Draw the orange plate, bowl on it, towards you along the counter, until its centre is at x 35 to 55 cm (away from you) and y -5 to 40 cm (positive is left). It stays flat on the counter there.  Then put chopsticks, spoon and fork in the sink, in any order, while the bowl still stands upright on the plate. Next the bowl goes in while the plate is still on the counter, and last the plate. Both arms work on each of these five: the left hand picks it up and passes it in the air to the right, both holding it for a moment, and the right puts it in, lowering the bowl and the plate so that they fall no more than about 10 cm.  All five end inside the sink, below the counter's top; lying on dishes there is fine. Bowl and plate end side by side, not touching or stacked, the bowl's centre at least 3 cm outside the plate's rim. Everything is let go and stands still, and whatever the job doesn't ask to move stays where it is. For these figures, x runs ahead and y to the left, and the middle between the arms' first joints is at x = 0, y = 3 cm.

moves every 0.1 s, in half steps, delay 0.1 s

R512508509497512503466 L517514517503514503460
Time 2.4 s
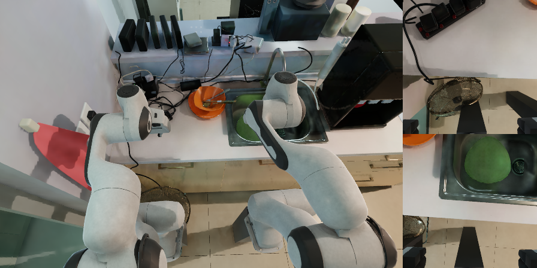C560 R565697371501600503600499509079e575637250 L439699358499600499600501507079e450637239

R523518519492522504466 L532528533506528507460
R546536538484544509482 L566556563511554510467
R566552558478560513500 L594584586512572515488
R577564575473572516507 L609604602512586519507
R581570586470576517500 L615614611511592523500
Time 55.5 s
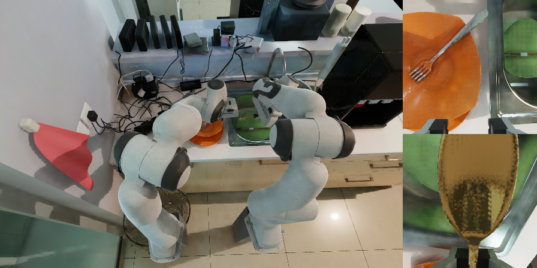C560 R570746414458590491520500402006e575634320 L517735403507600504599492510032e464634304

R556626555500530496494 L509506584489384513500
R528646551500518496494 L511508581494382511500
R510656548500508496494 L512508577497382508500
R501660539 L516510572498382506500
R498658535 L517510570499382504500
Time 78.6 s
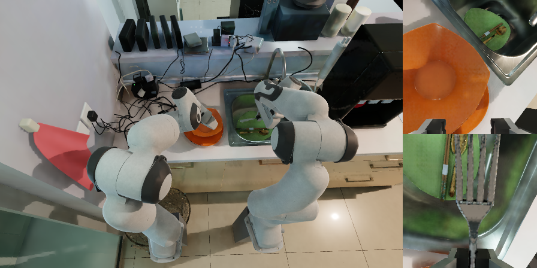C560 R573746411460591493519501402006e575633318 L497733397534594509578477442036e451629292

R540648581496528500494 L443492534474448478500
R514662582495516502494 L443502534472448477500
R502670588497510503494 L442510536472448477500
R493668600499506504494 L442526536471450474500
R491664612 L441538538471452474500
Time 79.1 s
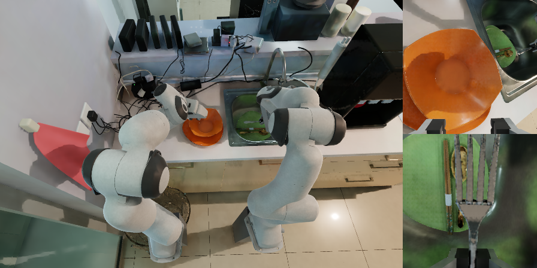C560 R581769420460592497506499400006e578644336 L486730402546588510586457474036e449629294

R491656616 L443552534474458473500
R492652619 L446562531474462471500
R494632596 L454562528477468475500
R494614573503502503494 L461560524483474477500
R495588549503504503494 L469552521485482482500
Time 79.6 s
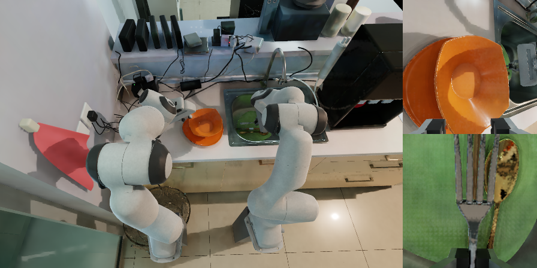C560 R580793434460592495506497400006e580662354 L475737406559579513580440504036e450631301

R495566537505504504494 L476544519489486483500
R496544528505504504494 L482532515492492488500
R495532526505504504494 L487526512495496492500
R495524524503504503494 L492518510496498494500
R494522523503504503494 L497514508
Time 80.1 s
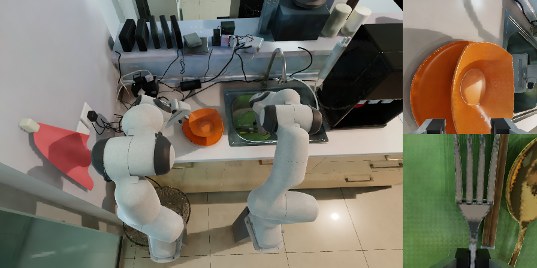C560 R580801436460592496506498400006e580670359 L471743408564575515574434515036e451633306

R494522521503504503494 L498512506
R492524521 L498512506
R493524519 L498512506
R493524519 L496512505
R493524519 L496510505
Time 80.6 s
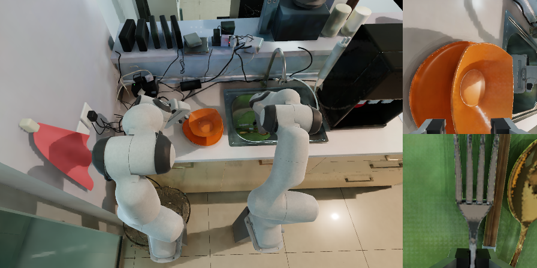C560 R580801437460592496506498400006e581670359 L471743408565574515573433516036e451633307

R493524519 L497510503
R493524519 L497508503
R496522518 L497508503
R497518514 L497508503
R498510510 L497508503
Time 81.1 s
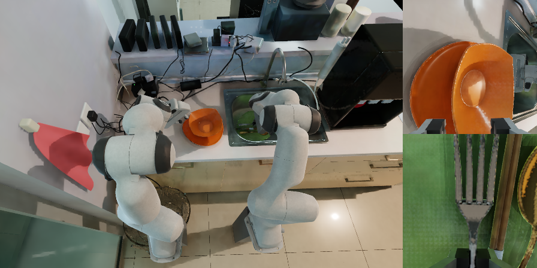C560 R579804438459591497504499400006e581671360 L471743409565574514573433516036e451633308

R500502506 L497508503
R500496504 L499508504
R501494503 L499508502
L501504503
L502502501
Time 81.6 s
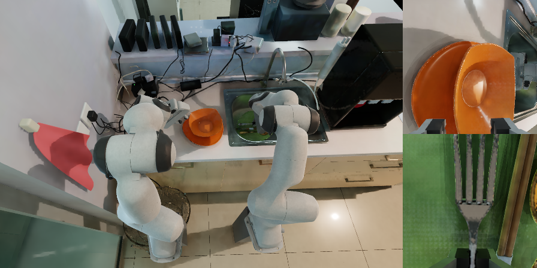C560 R579805439459591498504499400006e581673361 L471744409566574514573433515036e451634309

R500498496
R500498496
R500498496
R500498496
R500498496
R500498496
R500498496
R500498496
R500498496500500500521 L505506498
R500498496500500500521 L510516497
R500498496500500500520 L516534497
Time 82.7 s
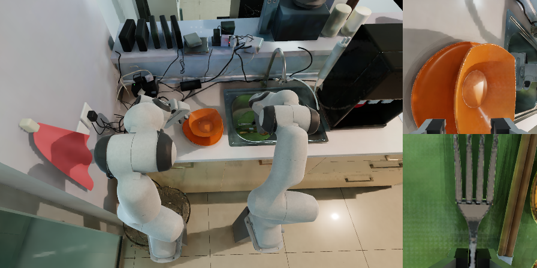C560 R579804440459591498504500400017e581673361 L471745409566574514572433515036e452634310

R500498496 L523552496499502502500
R500478496 L529564496
R500456496 L530570498
R502428490 L529562502
R502404482 L526552505
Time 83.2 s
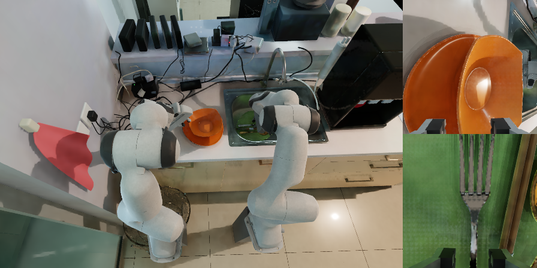C560 R579803440459591499504500400028e581672360 L475752408567573513571431515036e454636314

R503396474 L523540508
R509394459 L519532511
R514398445494500498500 L519526511
R515408437492500497500 L517524511
R516412433492500497500 L516520508
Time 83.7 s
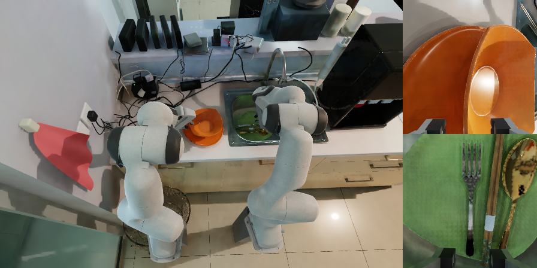C560 R580786438457590501504503400028e580660353 L478758409567573512571432515036e457639318

R515420435492500497500 L512518507
R513428441493500495500 L511516506
R513440447493498495500 L509514505
R510456457493498495500 L509512505
R509464463493500495500 L507512505
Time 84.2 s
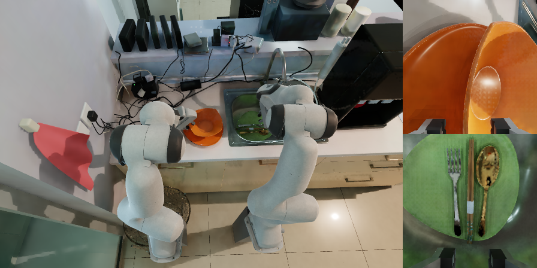C560 R582773430457590501504503400028e580650344 L479760409567573512571432515036e457640319

R509470469493500495500 L507512505
R510472472491500495500 L507510505
R510474474491500495500 L507510505
R511474476493500495500 L507510505
R509474476493500495500 L507510505
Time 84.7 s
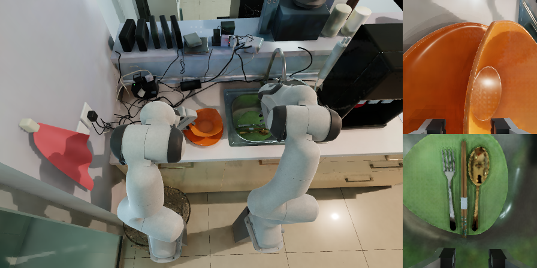C560 R582769427456590500504502400028e579646340 L480760409567573512571432515036e458640320

R509474476493500495500 L507510505
R508476477493500495500 L508508503
R510482480493500495500 L506506502
R508486484491500495500
R508490484491500495500
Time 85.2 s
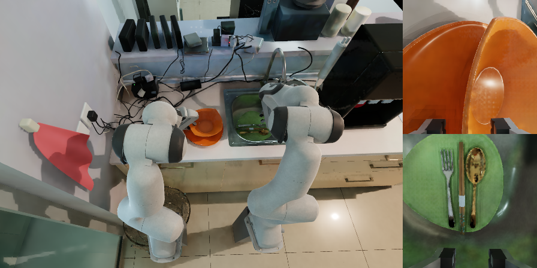C560 R582767425456590501504503400028e579644337 L481762410566574513573433514036e459640320

R509492486491500495500 L496498500
R509492488494500493500 L496498500
R509492488494502493500 L496498500
R509492488493502495500
R509492488493502495500
R508492490494502493500
R506492489494502493500
R506492489494502493500
R506492489494500493500
R506492489494500493500
R506492489494500493500
R506492489493502495500
R506492489493502495500
R505492491495502496500
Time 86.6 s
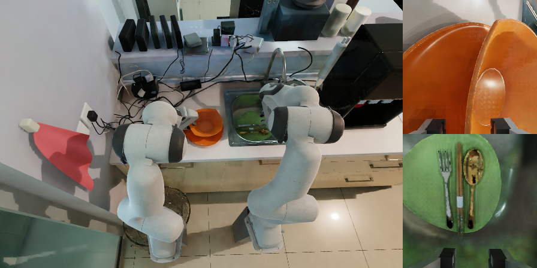C560 R583766425457590499505502400028e579644337 L480762410565575513573433515036e459641320

R505492491495500496500
R505494491495500496500
R505494491495500496500
R503494492
R506480485501490498517 L503498499500502500464
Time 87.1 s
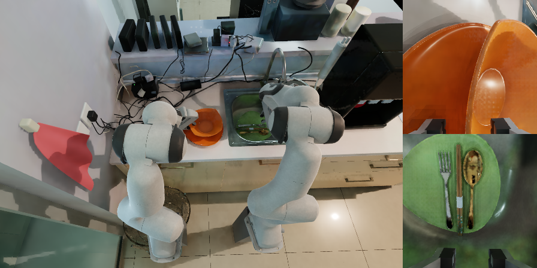C560 R583766424457591499505501400028e579644337 L480762410565575513573433515036e459641320

R510464480506478502517 L503498499500502500464
R514436467517458506511 L503498499500502500480
R520414456526442510500 L500500496500502500492
R526398448532432512500 L498504495498502499493
R525392443536426513500 L498504495498502499493
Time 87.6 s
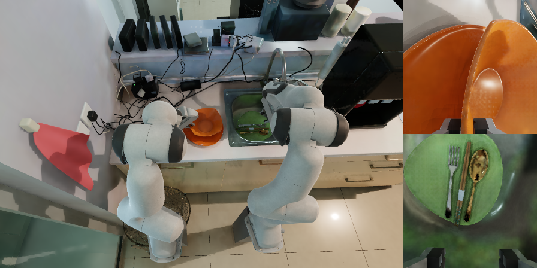C560 R584759422454589499524511404045e580641332 L481761411566574513573433514008e459641320

R511394440538426514500 L498492495
R496400441538426514500 L500482496
R466410441539428515500 L500462494
R443418441544430514500 L501442492
R416430444543438516500 L513420481497506501493
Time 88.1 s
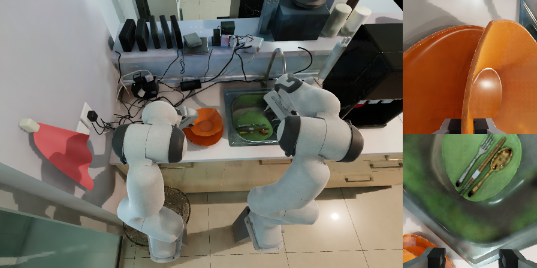C560 R585740413446584498561537430045e580634318 L481761411566574513573433514008e458640319

R399440445542446518500 L526404469498512499493
R387446448542452520500 L546398451498518499493
R385452449540454519500 L561400433498522499493
R382452450540456519500 L564414425497522501493
R381452452540458519500 L561424427499522502493
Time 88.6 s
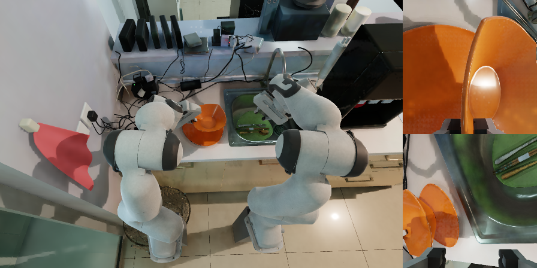C560 R567730405437578499574559468045e575629305 L486747408567574508573433509008e456635311

R384464457536462518500 L548438434499520502493
R389476461532468516500 L538448444499516502493
R406502472523478513500 L524462453497512501493
R421522482516486508500 L516470461497508503493
R437538492509494503500 L510480467497506503493
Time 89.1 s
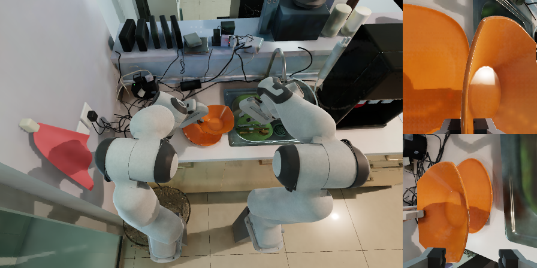C560 R547725398430571498571570497045e572628296 L495738401568573502573432501008e454632303

R445544499506498502500 L508484473499504504493
R454544504 L505486476
R458542510 L505486476
R465540513 L504486478
R471536515 L504486478
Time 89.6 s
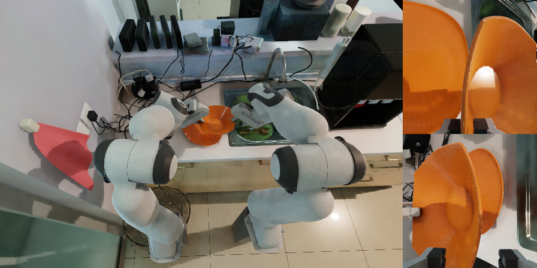C560 R538731395430571499571570500045e571628297 L495737401568574502574432501008e453632302

R475528514 L504486478
R480524514 L504486478
R484516513 L504486478
R488512515 L505486481
R489510513 L503490486
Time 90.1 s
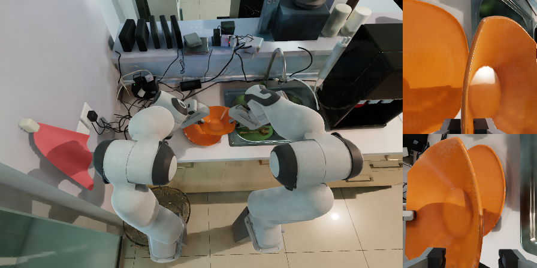C560 R536734396430571499571570500045e570628299 L495737399567574500574433500008e453631301

R491510514 L501494492
R489510513
R489510513 L497504503
R489510513 L498506506
R489510513 L498506506
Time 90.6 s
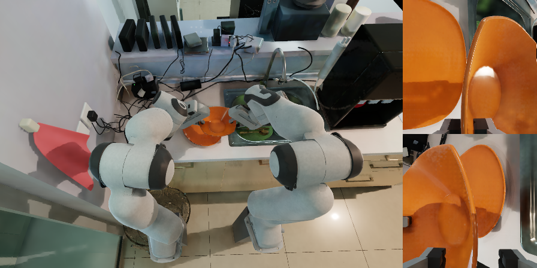C560 R536734396430571499571570500045e570628299 L496735397567574500574433500008e452630299

R491510514 L498506506
R491510512 L498506506
R494508511 L498506506
R496504511 L498506506
R496502511 L497506508
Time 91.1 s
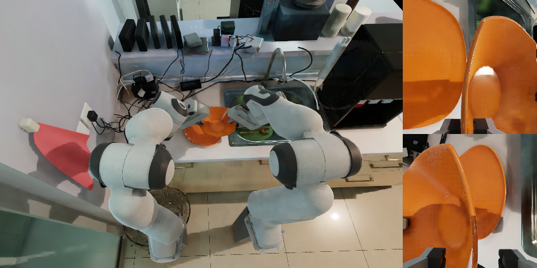C560 R535735396429571499571571500045e570628300 L496735397567574500574433500008e452630299

R497500509 L498506506
R497500509 L500506506
R497498509 L500506506
R497498509 L500506506
R498498510 L500506506
R498498510 L500506506
R498498510 L500506504
R498498510 L500506504
R498500510 L500506504
R497500508 L500506504
R498500506 L500506504
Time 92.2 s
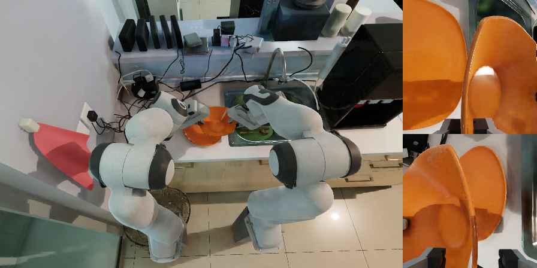C560 R535735397429571500571571500045e570628301 L496735397567574501574433500008e452630299

R499500504 L500506504
L500506504
L500504504
L500502504
L502498505
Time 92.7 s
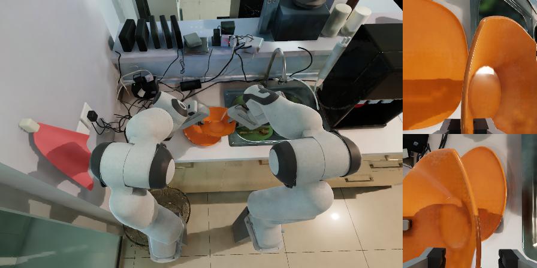C560 R535735397429571499571571500045e570629301 L495736397567575500575433501008e452631299

L502498505
L502496505
L500498504
L501498503
L501498503
L501498503
R504504500500500500460 L501498503
R508508501500500500460 L501498503
R508508501500500500471 L501498503
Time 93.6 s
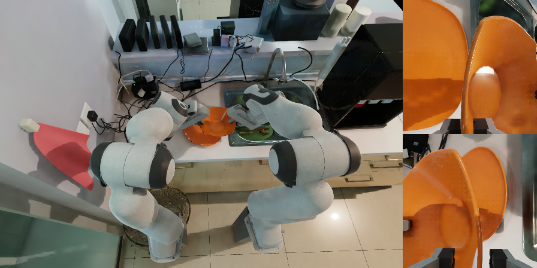C560 R535736397429571499571571500019e570629302 L495736397567575500575433500008e452631299

R506506500500500500492
R505504498500498500495
R503502497500498500495
R503502497500498500495
R503502497
R503502497
R503502497
R503502497
R503502497
R503502497
R503502497 L499498502499500497521
R503502497 L499498502499500497521
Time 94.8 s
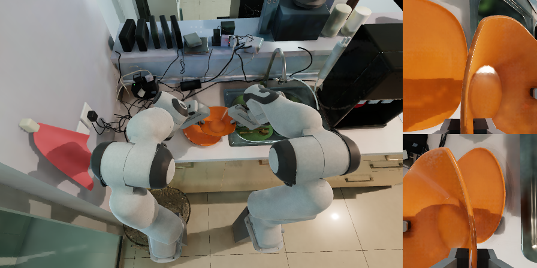C560 R535736398429570500570571499006e570629302 L496736398566575500575434500008e452631299

R503502497 L499498502499500497520
L496502499
R499494497 L496506494
R499490497 L496508494
R498490499 L498508495
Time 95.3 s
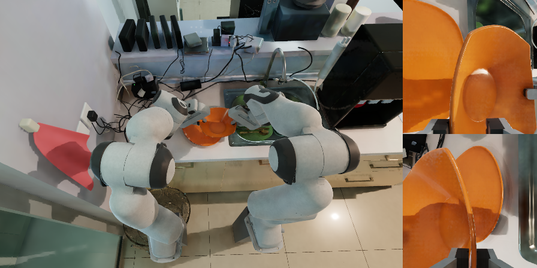C560 R536738397429570499570571500006e570629303 L496735398567574500574433500028e452631299

R498490499 L500508496
R498490499 L500506496
R498490499 L495502496
R498490499 L493498495
R498490499 L484490496
R501492498 L480482497
R521494506501502498495 L476476495
R543498512500504496495 L473470492
R584502527500506494495 L472468490
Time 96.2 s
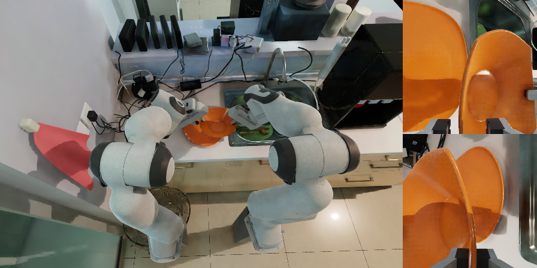C560 R536737398429571499571571501006e571629303 L493734399568574500574432501028e452631299

R618504537499510491495 L470464489501502503500
R640508548498510493495 L465466491500500506500
R648514555496510492495 L460470494499498508500
R647522559496510492495 L456480499500498511500
R642528561496508492495 L452490504500496513500
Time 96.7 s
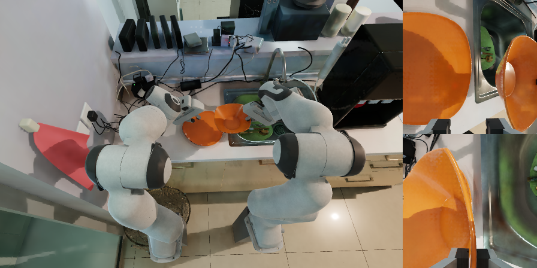C560 R558736403434575503575566498006e574629305 L488730401565576500576435501028e450630298

R640532558499508487495 L450498507501496515500
R641532556499508480495 L451504512500496517500
R641530550501510468495 L450508515499494519500
R642526544503514456495 L449512522501494522500
R634524537504518448495 L450516526501494522500
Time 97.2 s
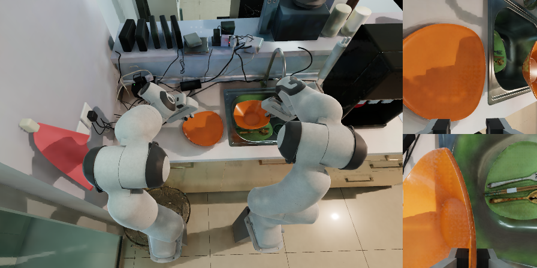C560 R585739411445583507583556493006e579632313 L479730403559581501581441504028e449630298

R621520530506520444495 L451520529501494522500
R614518525506520443495 L451526529501494522500
R612518520508520443495 L450528531501494522500
R609526517509520441495 L453534529501494522500
R606534514509520441495 L455538528499494519500
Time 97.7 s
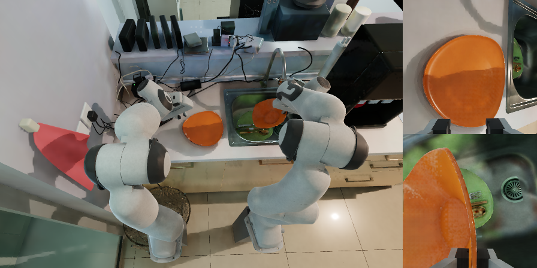C560 R610740416480597514596522485006e580632314 L469733407549587503587451507028e449631301

R597546515511518442495 L463546525500496517500
R586558517514516444495 L469552521501496515500
R575572521517514442495 L479558516501498513500
R566582522519514443495 L487560512501500509500
R557594525519512447495 L495556509502502507500
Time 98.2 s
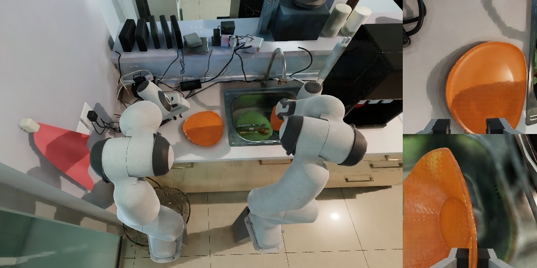C560 R629746418522596520595484475006e581635320 L463740410542590504590457511028e451633306

R552602528518510451495 L499550508
R534608530514504467495 L501542509506502502500
R523608536508502477495 L505534508506502500500
R511608540505498487495 L508524507507502498500
R507606539505498491495 L508518507507502498500
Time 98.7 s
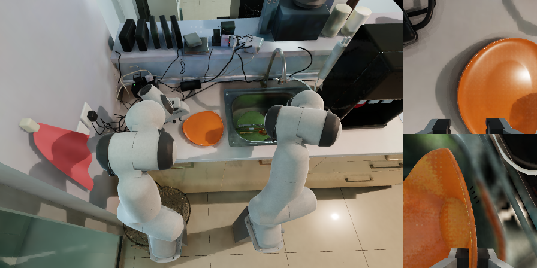C560 R637763419545586525587463467006e575644337 L462748410539592502591461512028e452635311

R504600529506496496495 L508512507508502496500
R504592523505498498495 L508508507508502496500
R504578518 L508506507508502496500
R503564516 L508504507505502498500
R503548516 L508504507505500498500
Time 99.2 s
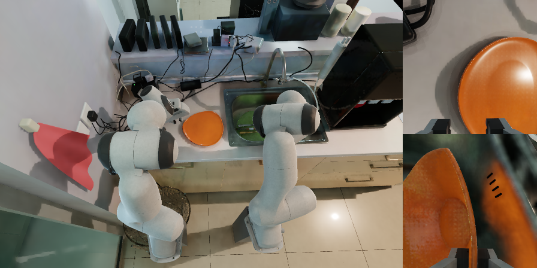C560 R638779422548584525586461468006e570657351 L462750410540592502591460511028e453635312

R501540515506500500495 L506504507505500498500
R500530513506500500495 L506504507505500498500
R498524512506500500495 L507506505505500498500
R498518510506500500495 L507506505505500498500
R498514510506502502495 L507506505505500498500
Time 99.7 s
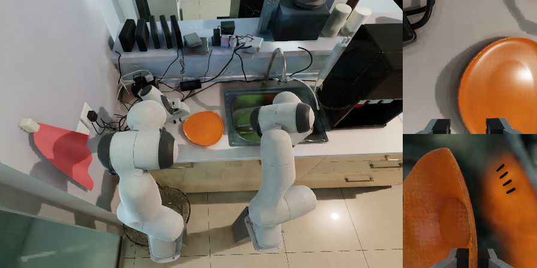C560 R638784422548584525586460469006e568662355 L462750410540592502591460511028e453635312

R499512508508502503495 L507506505505500498500
R499510508508502503495 L507506505505500498500
R499512508506502502495 L507504505
R499512508506502502495 L503504503
R499512508506502502495
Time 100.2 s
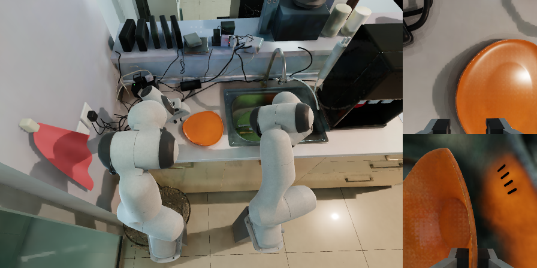C560 R638784423548584525586460469006e568663355 L463750411540591504591460511028e453635312

R500512506506502502495
R500512506506502502495
R498512506
R498510506
R498510506
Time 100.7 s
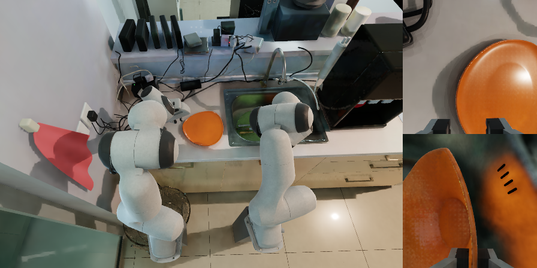C560 R638784423548584525586461468006e568663356 L463750411540591504591459511028e453636312

R498508506
R498508506
R498508506
R498508506
R498508506
R498508506
R499508504
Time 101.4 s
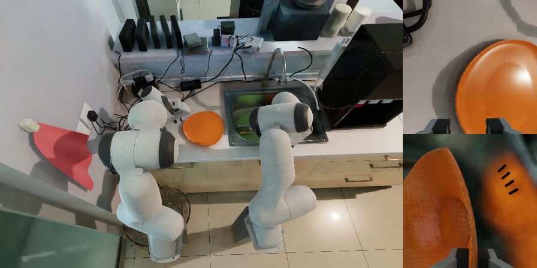C560 R638785423547584526586462467006e568664356 L463750411540591504591459510028e453636312

R499504502
hold
hold
hold
hold
R500498500500500500535 L503506497
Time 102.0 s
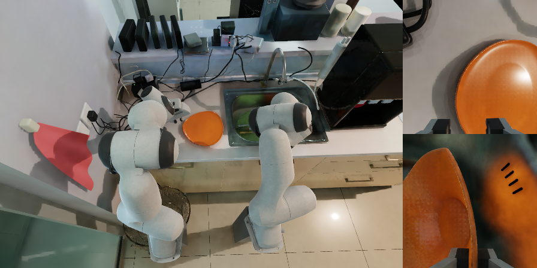C560 R638786423547584527586462467006e568665357 L463750411540591504591459510028e453636313

R500498500500500500535 L505514498
R500498500500500500529 L508526496500498500500
R499500497500500500508 L510540497500496500500
R500502496 L511548498499494502500
R498502495 L511554498499494502500
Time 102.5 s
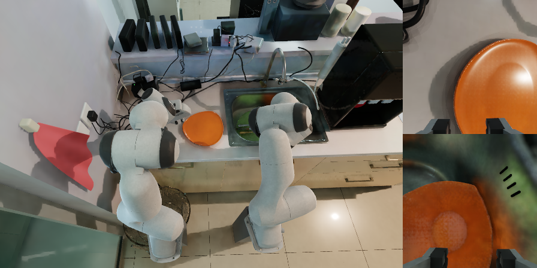C560 R638785424548584527586462467041e567665357 L464753411541591505590459511028e454636313

R491490490 L511554500499494502500
R482476485 L511552500
R468452477499500504500 L510546502499496502500
R455432466499498508500 L512542502
R453432461498498510500 L509532503
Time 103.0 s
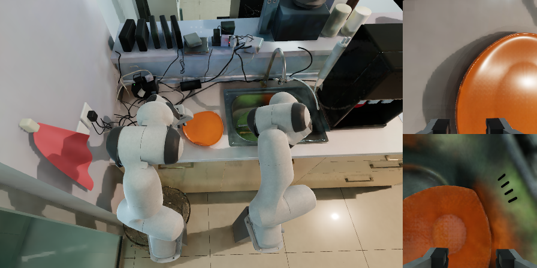C560 R637782425548583529586461467040e567663355 L466762410540591507590459515028e456639318

R455430456497494525500 L509526505
R460438453496486535500 L508524507
R468448458496486533500 L505516508
R480444463498484533500 L505516508
R490440471502484524500 L505510510
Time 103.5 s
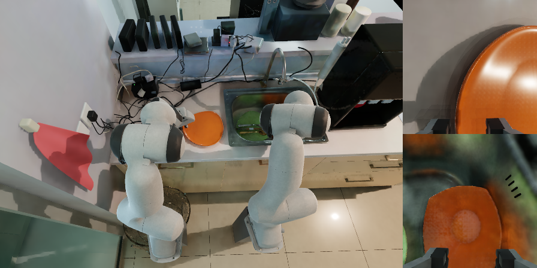C560 R630775422535588531591475469040e577652346 L468766409540591507590459516028e457640320

R481452472499482525500 L505512510
R479454475500482523500 L504508512
R476460474499482525500 L504508512
R479456475500482523500 L502508511
R482454474500482523500 L504508512
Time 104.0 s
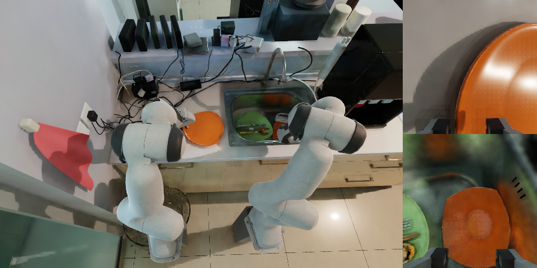C560 R628770421517592535596492474040e596645333 L468768409540591507590460516028e458641321

R486456474500484517500 L501506513
R486462475498484510500 L503506514
R484464475498484512500 L501504513
R477464475498482516500 L503504514
R479464477499480519500 L501504513
